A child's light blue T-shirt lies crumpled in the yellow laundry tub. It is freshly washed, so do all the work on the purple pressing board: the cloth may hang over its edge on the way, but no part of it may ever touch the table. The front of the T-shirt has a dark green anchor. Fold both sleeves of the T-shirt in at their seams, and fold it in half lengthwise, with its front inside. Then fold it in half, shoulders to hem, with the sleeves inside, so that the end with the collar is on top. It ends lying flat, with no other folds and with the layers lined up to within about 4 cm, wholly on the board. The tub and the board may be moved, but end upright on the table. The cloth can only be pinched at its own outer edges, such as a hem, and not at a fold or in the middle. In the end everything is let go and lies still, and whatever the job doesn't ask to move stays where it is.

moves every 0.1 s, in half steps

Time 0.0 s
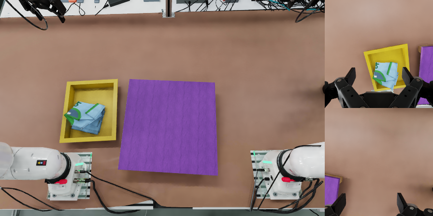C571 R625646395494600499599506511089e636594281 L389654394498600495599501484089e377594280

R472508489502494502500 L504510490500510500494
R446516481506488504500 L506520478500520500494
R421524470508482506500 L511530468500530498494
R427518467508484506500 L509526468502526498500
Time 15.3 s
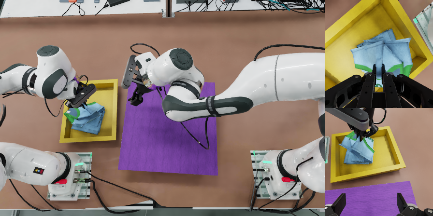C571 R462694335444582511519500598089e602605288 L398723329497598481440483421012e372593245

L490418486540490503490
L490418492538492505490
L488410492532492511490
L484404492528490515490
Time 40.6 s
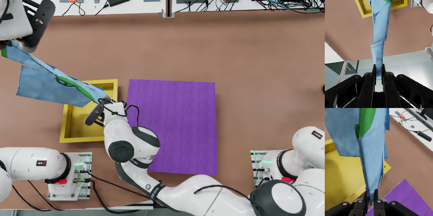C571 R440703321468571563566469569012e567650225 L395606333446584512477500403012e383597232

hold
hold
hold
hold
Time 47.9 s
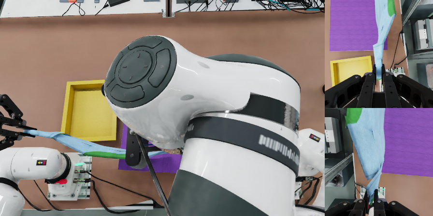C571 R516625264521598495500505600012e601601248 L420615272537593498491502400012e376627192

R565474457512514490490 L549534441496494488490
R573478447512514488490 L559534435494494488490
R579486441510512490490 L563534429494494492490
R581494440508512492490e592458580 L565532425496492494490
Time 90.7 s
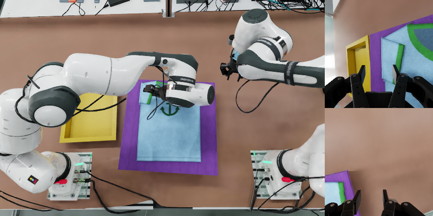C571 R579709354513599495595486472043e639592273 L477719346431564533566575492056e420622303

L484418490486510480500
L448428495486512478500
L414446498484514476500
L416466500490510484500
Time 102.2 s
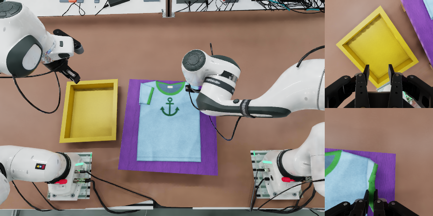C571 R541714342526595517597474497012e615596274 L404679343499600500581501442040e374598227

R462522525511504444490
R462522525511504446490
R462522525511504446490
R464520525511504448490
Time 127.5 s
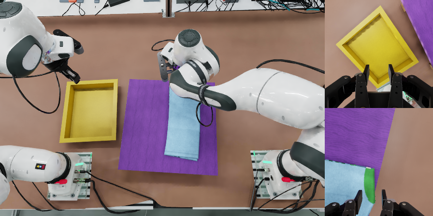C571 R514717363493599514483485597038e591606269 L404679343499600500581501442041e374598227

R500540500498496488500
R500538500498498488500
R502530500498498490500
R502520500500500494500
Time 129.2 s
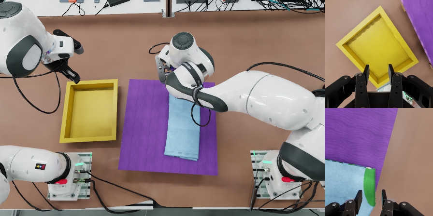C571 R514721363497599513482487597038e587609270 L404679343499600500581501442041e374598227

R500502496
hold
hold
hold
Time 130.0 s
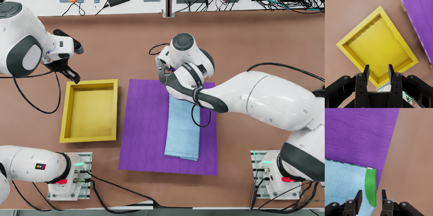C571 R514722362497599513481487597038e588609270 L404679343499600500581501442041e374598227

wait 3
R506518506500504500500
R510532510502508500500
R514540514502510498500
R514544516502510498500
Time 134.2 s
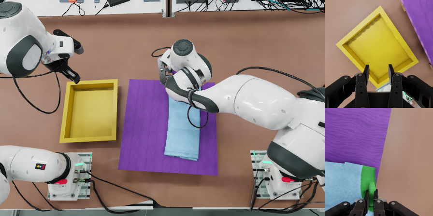C571 R516732366498599515488485598012e583613271 L404679343499600500581501442041e374598227

R504498494
R504498494
R504498494
R506500496
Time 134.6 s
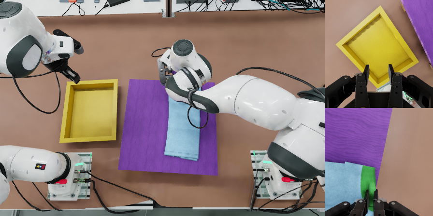C571 R515732365498599515488485598012e583613271 L404679343499600500581501442041e374598227

R504500498
hold
hold
hold
hold
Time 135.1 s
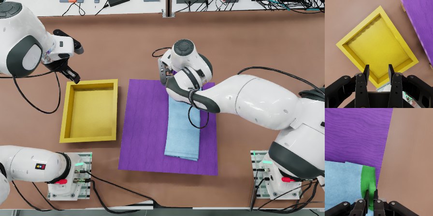C571 R516732365498599514488486598012e583612271 L404679343499600500581501442041e374598227

R500462490496500494490
R500422480490502488490
R495386470486504484490
R487364468484506484490
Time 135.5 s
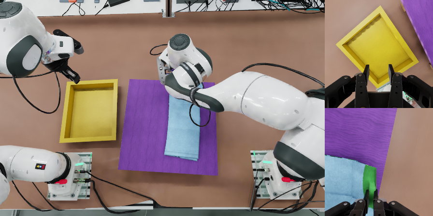C571 R518723361505599509488492599012e586610270 L404679343499600500581501442041e374598227

R483362462486506486490
R483368458490508486490
R483380450494508486490
R481388440496510486490
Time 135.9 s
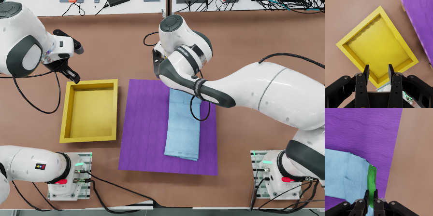C571 R517705355512599502491499600012e590607270 L404679343499600500581501442041e374598227

R477396430500510488490
R477400424504510488490
R476408414510510490490
R476414406516508492490
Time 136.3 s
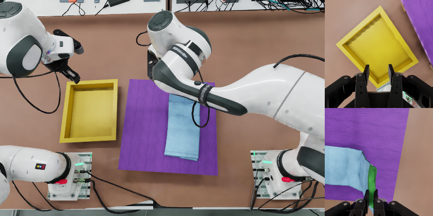C571 R516688342519598502498498600012e594604267 L404679343499600500581501442041e374598227

R478428404520506494490
R480440404522504496490
R484456416518504498490
R488472414520504500490
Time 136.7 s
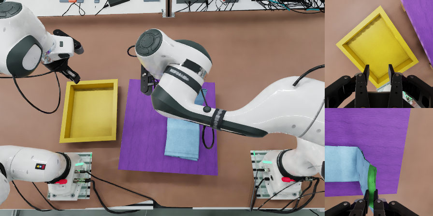C571 R514678328523596513501486599012e600600262 L404679343499600500581501442041e374598227

R490482412524502500490e550476491
R490488416524502500490
R486500406526500500490
R482506402528498503490
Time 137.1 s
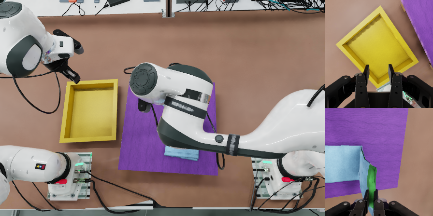C571 R513676317526593526503472596012e606597260 L404679343499600500581501442041e374598227

R484510408528498503490
R482522406530496503490
R482530408530496503490
R482532418526498502490
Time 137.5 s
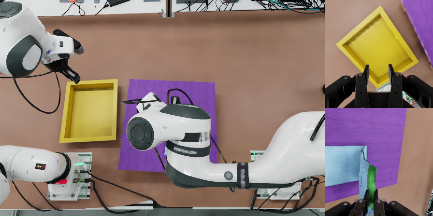C571 R513679304527587541503457590012e608597256 L404679343499600500581501442041e374598227

R482542420524498502490
R479550426524498502490
R477554436522498502490
R475564438522498500490
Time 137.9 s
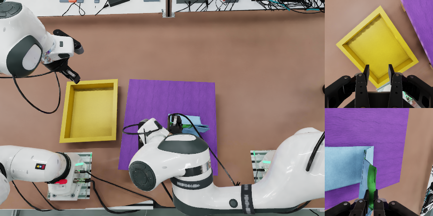C571 R513685292527583550503448585012e608597252 L404679343499600500581501442041e374598227

R473572439524498500490
R473570447522498498490
R473578449522498498490
R473582451522498498490
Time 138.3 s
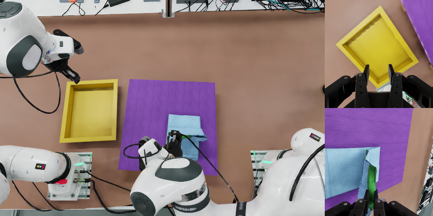C571 R512694284527577557503440580012e604600246 L404679343499600500581501442041e374598227

R473580455518498500490e451538445
R475582460516498500490e451538449
R477578466512498500490
R476570476510498500490
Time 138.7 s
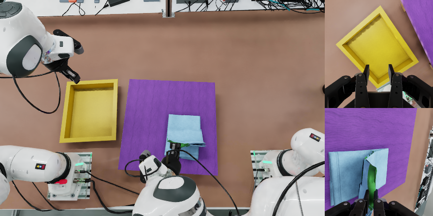C571 R512704277527572563502434575012e600603239 L404679343499600500581501442041e374598227

R478560484506498500490
R478554488
R480550490502500500490
R482546490
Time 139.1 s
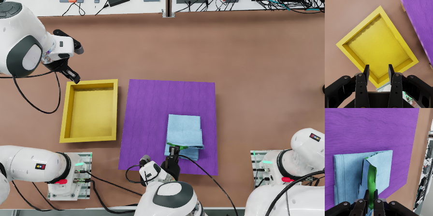C571 R511709276527570566502431573012e597606236 L404679343499600500581501442041e374598227

R484546490
R484546490
R484546488500500500490
R484546488
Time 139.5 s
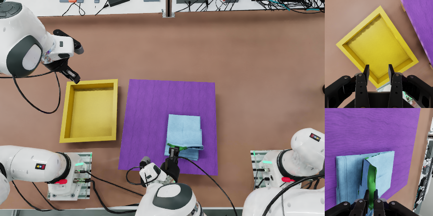C571 R511712275526569567501430572012e596607235 L404679343499600500581501442041e374598227

R486546488
R486540490
R486536492
R486532492
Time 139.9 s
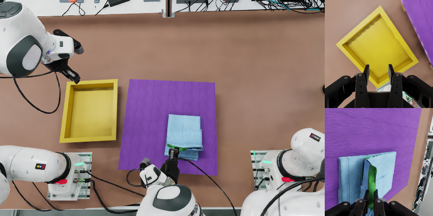C571 R511714275526569568501429571012e595608234 L404679343499600500581501442041e374598227

R486528492
R486528492
R486528492
R488526492
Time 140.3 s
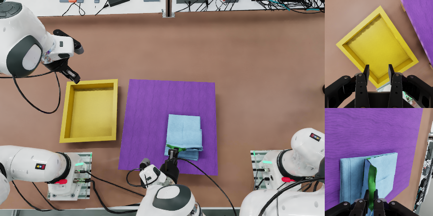C571 R510715274526569568501430571012e595608233 L404679343499600500581501442041e374598227

R490520494
R492510494
R492502496
R496496496
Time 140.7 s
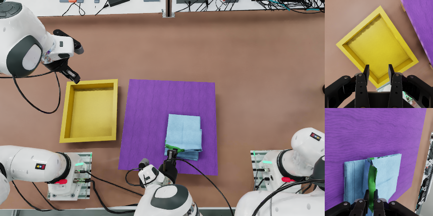C571 R509718274526570567502430572012e593610233 L404679343499600500581501442041e374598227

R500496498
R502496500
R504496500
R506496500
R506496500
R506496500
R504496500
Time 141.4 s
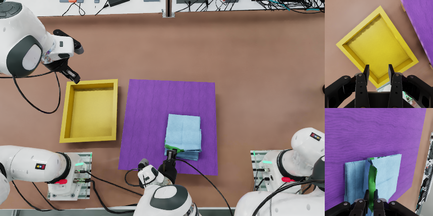C571 R508717274526570567502430572012e593610232 L404679343499600500581501442041e374598227

R504496500
R502498500
hold
hold
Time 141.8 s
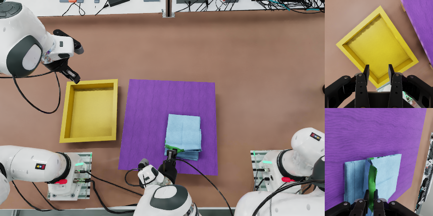C571 R509717274527569567501430572012e593610232 L404679343499600500581501442041e374598227

hold
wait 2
R502498500500500500540
R502498500500500500540
R502498500500500500540
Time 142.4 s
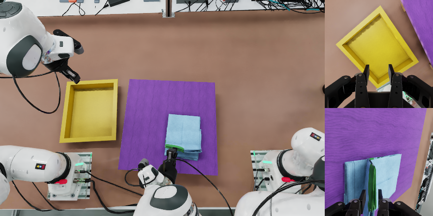C571 R509717274527570567501431572032e593610232 L404679343499600500581501442041e374598227

R502498500500500500530
R502500500500500500516
hold
hold
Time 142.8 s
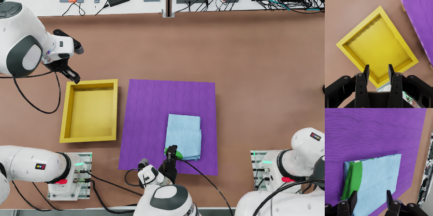C571 R509717274527570567501431572056e593610233 L404679343499600500581501442041e374598227

hold
hold
hold
hold
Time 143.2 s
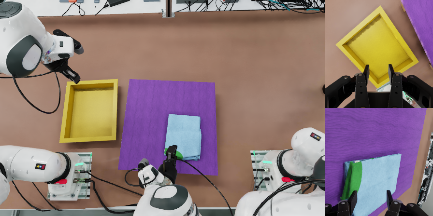C571 R509717274527570567501431572056e593610233 L404679343499600500581501442041e374598227

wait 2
R500462488498500500500
R498422476494500502500
R518402482482498508507
R536396495470496513508
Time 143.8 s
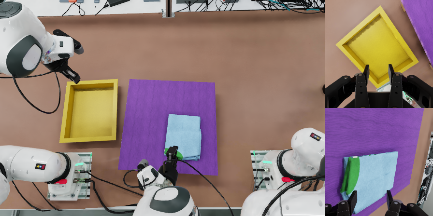C571 R509709271526572564502433575059e597606237 L404679343499600500581501442041e374598227

R560408515460494515514
R579424530454492517507
R589438538452490517513
R587446536454488521506
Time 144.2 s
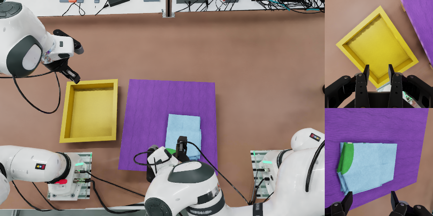C571 R519697275522586546506452587073e614596255 L404679343499600500581501442041e374598227

R583450532454486523512
R579450530454486523506
R575448529454488525513
R571446533456490525507
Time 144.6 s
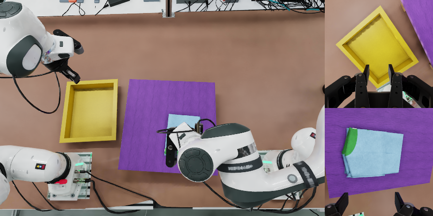C571 R531689279513596524505475597086e635594278 L404679343499600500581501442041e374598227

R549462527470492519507e620534598
R528478519484494516500
R510492512498496510500
R496500508506496504500
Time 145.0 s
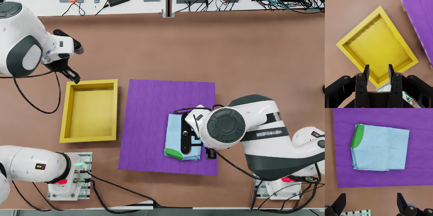C571 R538685281507599510504490599089e649598290 L404679343499600500581501442041e374598227

R488502510510496504500
R484500512512498504500
R486498512510500504500
R490500512508502502500
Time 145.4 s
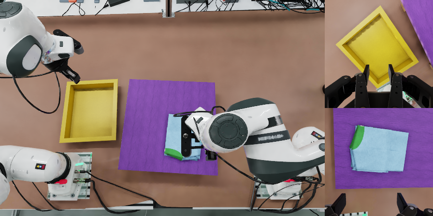C571 R537685281505599513502487599089e649598290 L404679343499600500581501442041e374598227

R494500510
R496500508
R498500506
hold
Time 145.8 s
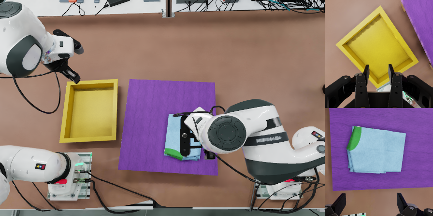C571 R536686282505599515503485599089e648597289 L404679343499600500581501442041e374598227

hold
R498496500
R498496498
R498496500
R498496500
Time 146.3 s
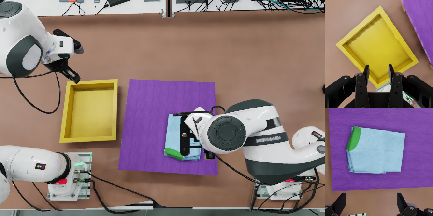C571 R536686282505599515504485599089e648597289 L404679343499600500581501442041e374598227

hold
hold
hold
hold
